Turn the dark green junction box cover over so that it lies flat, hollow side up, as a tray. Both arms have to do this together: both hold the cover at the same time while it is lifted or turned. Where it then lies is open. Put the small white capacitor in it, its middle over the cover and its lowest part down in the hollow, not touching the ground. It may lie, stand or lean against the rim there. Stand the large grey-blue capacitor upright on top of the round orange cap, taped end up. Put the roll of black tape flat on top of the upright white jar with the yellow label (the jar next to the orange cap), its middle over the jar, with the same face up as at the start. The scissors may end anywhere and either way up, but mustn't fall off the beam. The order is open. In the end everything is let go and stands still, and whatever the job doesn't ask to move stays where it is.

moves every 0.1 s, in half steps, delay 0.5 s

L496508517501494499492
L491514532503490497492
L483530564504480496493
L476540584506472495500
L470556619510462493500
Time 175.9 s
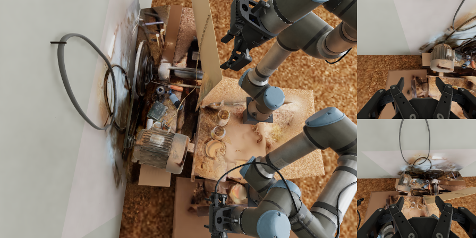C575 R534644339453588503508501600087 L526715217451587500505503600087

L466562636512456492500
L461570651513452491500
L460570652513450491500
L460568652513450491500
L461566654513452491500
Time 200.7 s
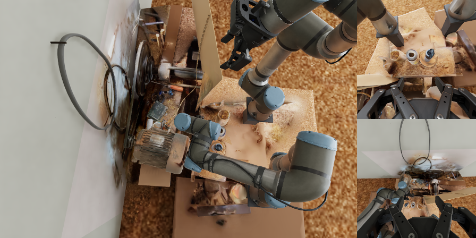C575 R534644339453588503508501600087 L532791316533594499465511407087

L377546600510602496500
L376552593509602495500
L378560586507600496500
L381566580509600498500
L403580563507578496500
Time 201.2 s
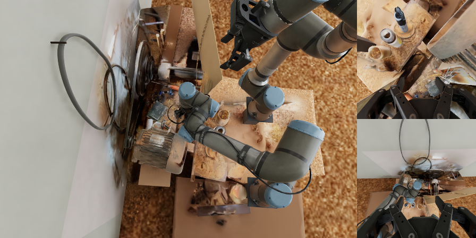C575 R534644339453588503508501600087 L508794341503600494406501467087

L421588547506556497500
L446604527501524499500
L459614518500510500500
L473616509
L474610504
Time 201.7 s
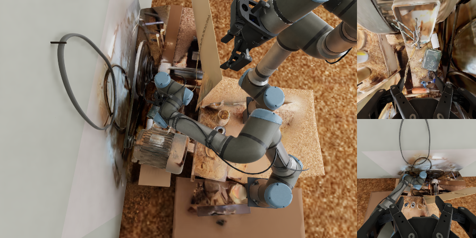C575 R534644339453588503508501600087 L481807360503600499410503543087

L483584502
L487560501
L496528501
L497514500
L500504500
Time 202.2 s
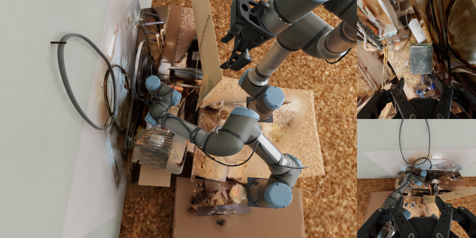C575 R534644339453588503508501600087 L472829364503600499415503553087

hold
hold
hold
hold
hold
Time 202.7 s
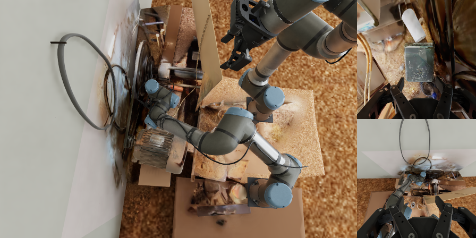C575 R534644339453588503508501600087 L470838364503600499415503553087

L499514499
L497528497
L499538499
L501538499
L503526497
L503512497
L501504499500500500460
L501502499500500500460
L501502499500500500460
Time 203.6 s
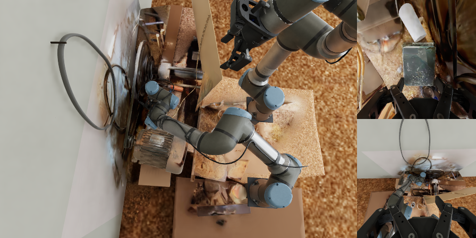C575 R534644339453588503508501600087 L470844364503600499415503553087

L501502499500500500460
L503502497500500500460
L503502497500500500460
L503502497
L503502497
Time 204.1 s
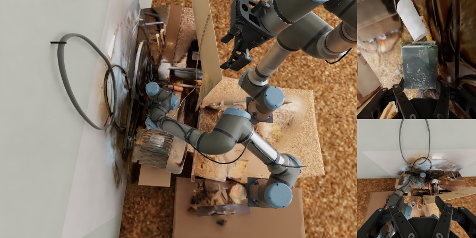C575 R534644339453588503508501600087 L470845364503600499415503553080

L503502497
L503502497
L499502499499492499490
L497502500499486499490
L490502504500474497490
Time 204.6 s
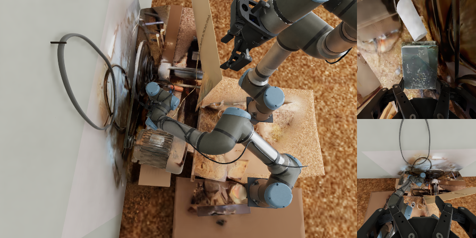C575 R534644339453588503508501600087 L470845364503600500415502553080

L487502504501468499490
L483502508500462500490
L484500509500464500490
L487500509500472500490
L493500507500480500490
L496500501500490500490
hold
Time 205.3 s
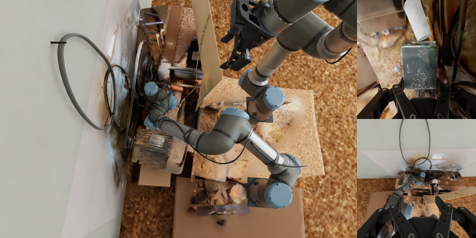C575 R534644339453588503508501600087 L467845365503600500407503536080

hold
hold
hold
L501496501
L501492501
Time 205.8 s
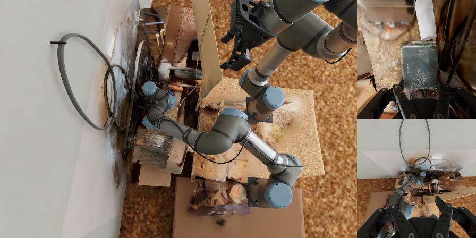C575 R534644339453588503508501600087 L465845366503600500402503522080

L501480501
L500466503501500501490
L497454503505500509490
L496450504508500515490
L497466503505500512490
L498480504503500506490
L500494503
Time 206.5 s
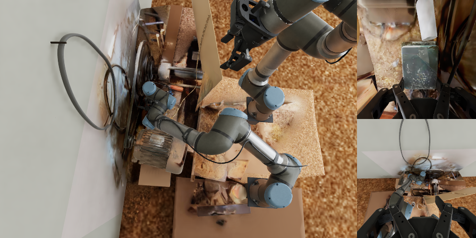C575 R534644339453588503508501600087 L466844366504600500402504522080

L500494503
L498492504
L498492504
L498494504
L499496501
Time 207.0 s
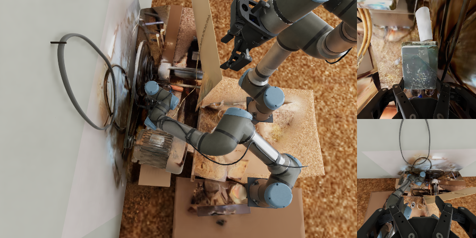C575 R534644339453588503508501600087 L465838366498600503402497521080

L499496501
hold
hold
hold
L514480498
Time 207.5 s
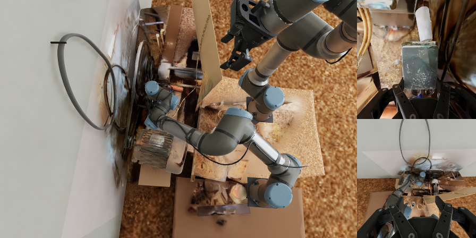C575 R534644339453588503508501600087 L465838367498600504402497522080

L530460497
L546422494
L550400493501500499490
L540370488507502499490
L528356486510506499490
L517348477511508498490
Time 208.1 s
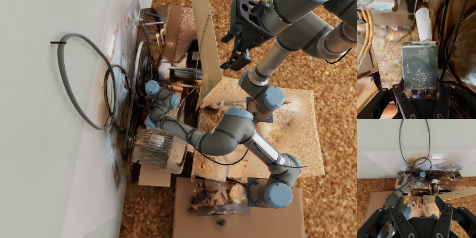C575 R534644339453588503508501600087 L467834366497600504402497522080

L517350468510506499490
R499514487489504499460 L524358446516508497490
R497530476479510497460 L529364428521512497490
R494560452458520495460 L535376401530518494490
R492576437445526493467 L538384390536520495490
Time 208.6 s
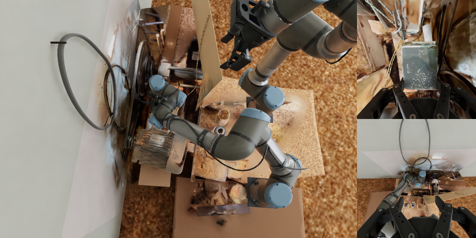C575 R534644339453588503508501600087 L475805364498600509403496524080

R491596422432530491483 L542396376538522495490
R491598419428532492493 L543402372538522495490
R492602416425534492500 L545406368538520495490
R492602416425534492500 L544404369538520495490
R490602415427534491500 L544404369538520495490
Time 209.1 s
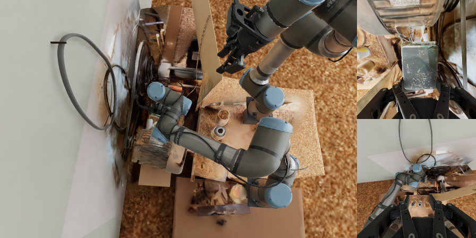C575 R533654332455588488518523596047 L482774347503596528406493533080

R490602415427534491500 L544404369536522495490
R489600416427534491500 L545404368536520495490
R492602416425532492500 L544402369537520496490
R490600417425532492500 L542402370538520495490
R491598419424532490500 L541404372537520496490
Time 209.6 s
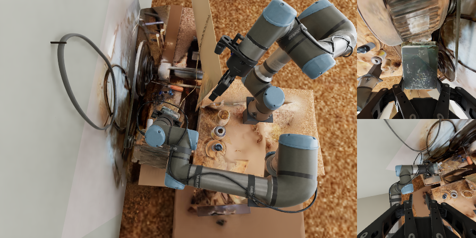C575 R530677312452573451543568560040 L492751318513583554412484545080

R487592426426534489500 L534416386531518496490
R485588430426534489500 L531430400529516496490
R479588432427518488500 L519452429520512495490
R478590431427502488500 L515468448514508498490
R468586437430480488500 L507486472507504499490
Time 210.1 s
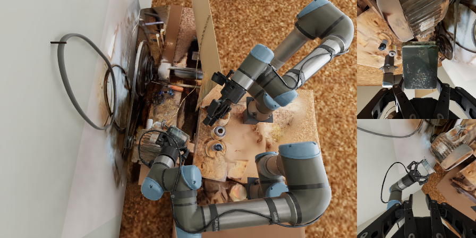C575 R528697295441544432555583506040 L501731291526565571419475553080

R466580444428470489500 L505492479506502500490
R462566458435466491500 L499498490
R468554464441470491500 L499500493
R474534477459480494500
R484526485472486496500 L499504499
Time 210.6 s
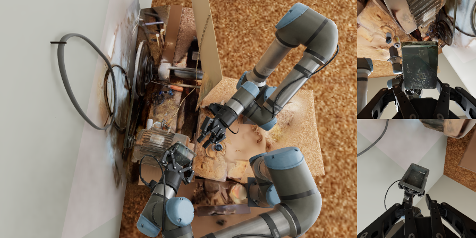C575 R523718277435504424561561450040 L508717272535551579424466555080

R493510495490494498500 L499504499
R497506497 L499504499
hold
hold
hold
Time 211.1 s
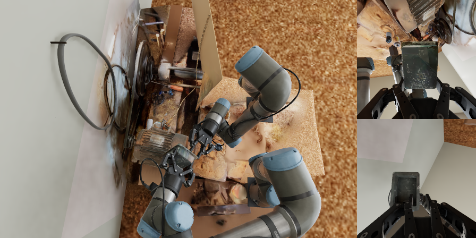C575 R517729270450475417575536444040 L508716271535550579424465555080

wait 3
R486492478
R471486456
R463484444499500501500
R466488450
R480494469
R489496485
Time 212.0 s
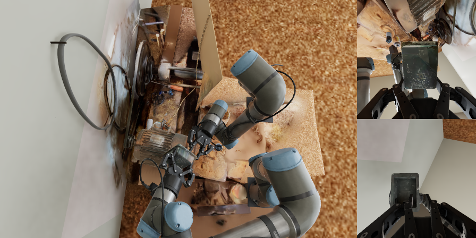C575 R516730269452473417576534445040 L508716271535550579424466555080

R499502499500500500460
R499502499500500500460
R499500499500500500460
R499500499500500500475
R499500499500500500490
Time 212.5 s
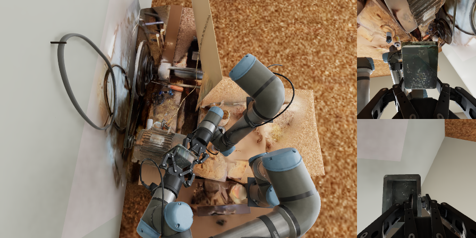C575 R510727260452472417576534445040 L508716271535550579424466555080

R499500499500500500492
R500500500500500500492
R499498501509500498492 L500496500507500496490
R500496503514500495492 L499492499515500492490
R501494507523500490492 L497486497523500487490
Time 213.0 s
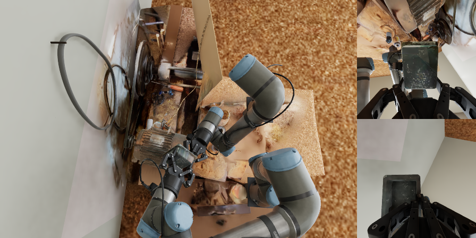C575 R510727260452472417576534445008 L508716271535550579424465555080

R502490509526500487492 L496482496526500487490
R502490511532500485492 L496480496533500486490
R502488511535500485492 L495480494535500485490
R504488513538500485492 L495480491539500484490
R504484513539500484492 L495478491541500482490
R504484513541500482492 L493478490543500482490
